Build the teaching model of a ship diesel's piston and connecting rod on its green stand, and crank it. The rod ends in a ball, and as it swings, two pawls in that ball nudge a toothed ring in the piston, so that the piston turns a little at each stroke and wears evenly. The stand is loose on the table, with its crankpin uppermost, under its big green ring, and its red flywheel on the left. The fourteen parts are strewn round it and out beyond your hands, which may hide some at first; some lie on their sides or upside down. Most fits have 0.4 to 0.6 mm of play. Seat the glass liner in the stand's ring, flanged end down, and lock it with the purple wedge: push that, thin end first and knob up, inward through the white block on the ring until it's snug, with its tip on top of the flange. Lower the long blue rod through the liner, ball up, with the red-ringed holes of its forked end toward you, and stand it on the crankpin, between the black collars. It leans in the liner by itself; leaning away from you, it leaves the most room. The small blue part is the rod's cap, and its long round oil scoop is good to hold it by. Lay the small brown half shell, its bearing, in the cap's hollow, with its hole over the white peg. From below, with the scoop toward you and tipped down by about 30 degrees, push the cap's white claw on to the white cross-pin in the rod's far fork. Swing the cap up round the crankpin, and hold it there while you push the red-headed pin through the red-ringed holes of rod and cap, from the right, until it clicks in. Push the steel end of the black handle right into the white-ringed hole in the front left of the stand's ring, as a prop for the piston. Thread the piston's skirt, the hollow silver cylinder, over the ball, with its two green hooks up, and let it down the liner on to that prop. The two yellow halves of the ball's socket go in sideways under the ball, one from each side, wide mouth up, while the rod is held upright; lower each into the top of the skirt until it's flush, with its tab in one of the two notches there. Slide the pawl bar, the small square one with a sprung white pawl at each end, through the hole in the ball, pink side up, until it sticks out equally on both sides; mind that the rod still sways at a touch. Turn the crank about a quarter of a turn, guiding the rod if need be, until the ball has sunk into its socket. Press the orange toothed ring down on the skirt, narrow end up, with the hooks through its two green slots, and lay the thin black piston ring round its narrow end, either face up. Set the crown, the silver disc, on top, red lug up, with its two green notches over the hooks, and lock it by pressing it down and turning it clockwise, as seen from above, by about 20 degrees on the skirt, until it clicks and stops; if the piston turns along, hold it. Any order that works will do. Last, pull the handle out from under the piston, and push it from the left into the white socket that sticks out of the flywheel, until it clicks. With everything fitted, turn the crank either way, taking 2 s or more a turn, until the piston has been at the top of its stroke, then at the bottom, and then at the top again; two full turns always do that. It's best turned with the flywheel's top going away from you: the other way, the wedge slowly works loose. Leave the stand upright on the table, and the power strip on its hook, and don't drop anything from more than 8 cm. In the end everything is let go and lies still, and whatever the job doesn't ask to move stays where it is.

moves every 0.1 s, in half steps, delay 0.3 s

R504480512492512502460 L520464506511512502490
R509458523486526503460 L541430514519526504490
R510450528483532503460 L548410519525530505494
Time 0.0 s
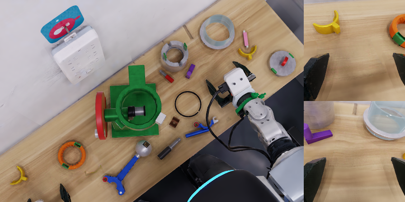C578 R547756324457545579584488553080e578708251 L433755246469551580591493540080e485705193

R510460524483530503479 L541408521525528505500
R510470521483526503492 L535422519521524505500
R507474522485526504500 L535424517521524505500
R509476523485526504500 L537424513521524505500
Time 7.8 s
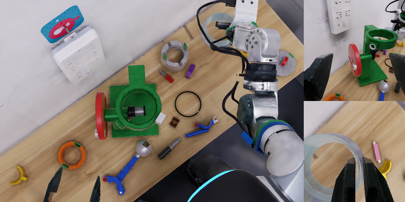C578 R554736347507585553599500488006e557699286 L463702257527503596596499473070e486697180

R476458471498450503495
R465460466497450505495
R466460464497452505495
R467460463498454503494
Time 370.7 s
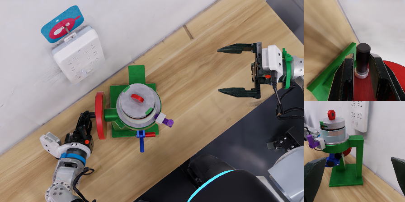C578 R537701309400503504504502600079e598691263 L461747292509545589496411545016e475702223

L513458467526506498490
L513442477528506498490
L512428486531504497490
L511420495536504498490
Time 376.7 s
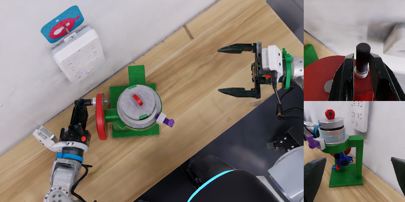C578 R537701309400503504504502600079e598691263 L461727298509518598498402518015e478705222

L514506512
L513502509
L514500507
L514498507
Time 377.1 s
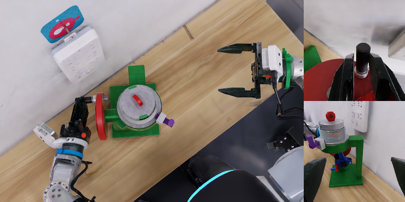C578 R537701309400503504504502600079e598691263 L461729300509521597498402521015e477704224

L514500507
L514498507
L514498507
L514498507
L511500505
L511500502501502498490
L511500502501502498519
L509500504500504500519
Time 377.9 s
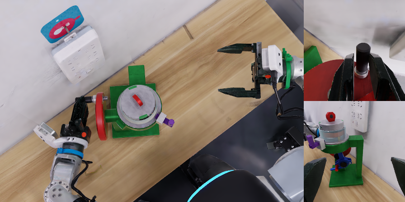C578 R537701309400503504504502600079e598691263 L461729300509522597498402522015e478704224

L503502502497502501514
L484508499495494504500
L482510497495494504500
L484508499498494503500
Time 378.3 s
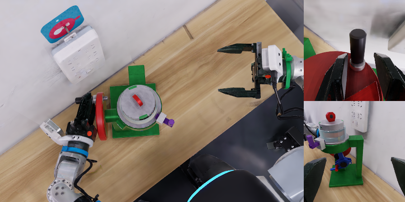C578 R537701309400503504504502600079e598691263 L466728301514518597496402519032e478704225

L489508498
L491500477
L493492454
L489474439
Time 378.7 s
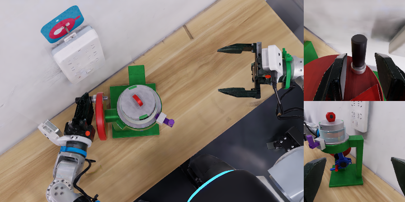C578 R537701309400503504504502600079e598691263 L464729301512520597496402520033e478704225

L487462445
L487464455
L489470463
L490474469
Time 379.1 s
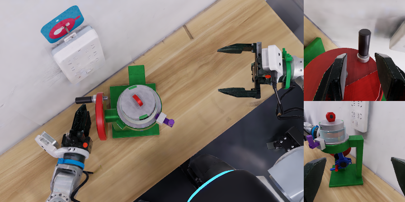C578 R537701309400503504504502600079e598691263 L462728293511522597497403523033e479706219

L490478472
L493482475e507504497
L493486478e506504502
L495488482
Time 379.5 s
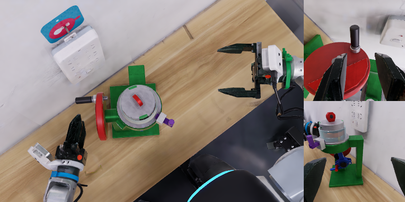C578 R537701309400503504504502600079e598691263 L461724287511521597498402522033e480707215

L495492482
L496488485500500500500
L495490482
L496492488
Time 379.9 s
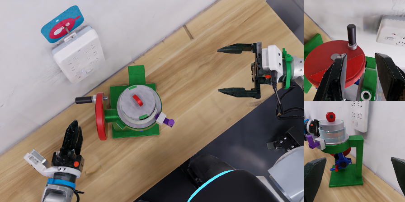C578 R537701309400503504504502600079e598691263 L460721283511521597498402521033e480707214

L498496492
L498498496
hold
hold
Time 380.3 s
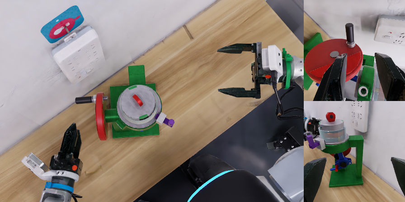C578 R537701309400503504504502600079e598691263 L459720282511521597498402522033e480707213

hold
hold
hold
hold
hold
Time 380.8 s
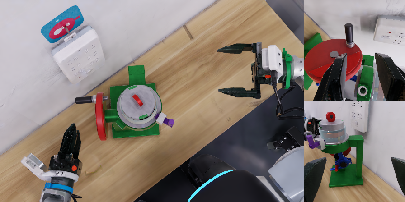C578 R537701309400503504504502600079e598691263 L459720281511521597498402521033e480707213

hold
hold
hold
hold
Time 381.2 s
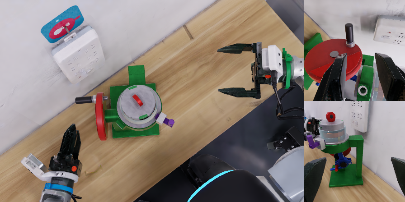C578 R537701309400503504504502600079e598691263 L459720281511521597498402522033e480707213

hold
hold
hold
hold
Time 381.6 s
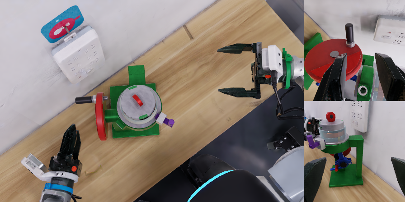C578 R537701309400503504504502600079e598691263 L459720281511521597498402522033e480707213

hold
hold
hold
hold
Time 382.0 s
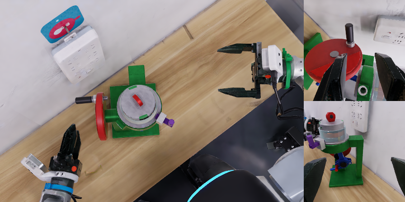C578 R537701309400503504504502600079e598691263 L459720281511521597498402522033e480707213

done
